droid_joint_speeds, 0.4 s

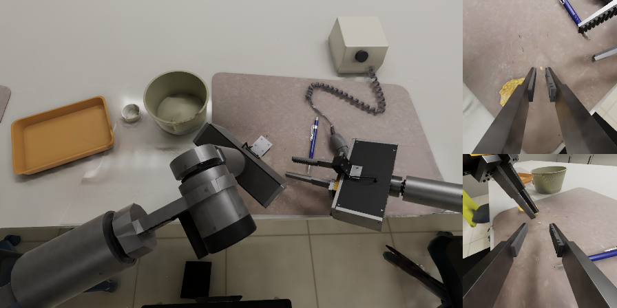R joints 114 -66 -100 -73 85 67 -67, 458 -189 55, 40 80 -45, 88 -48 -8, 33. L joints -122 -121 150 -57 -4 71 -21, 477 -117 39, 34 -35 -87, -72 -69 0, 14. Camera 269 -41 555, 41 -3 -91, -4 -100 1

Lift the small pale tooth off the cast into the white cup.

[0.00, 0.00, 0.00, 0.00, 0.00, 0.00, 0.00, 0.64, -0.04, -0.06, -0.02, 0.22, 0.00, -0.15, 0.01, 0.85]
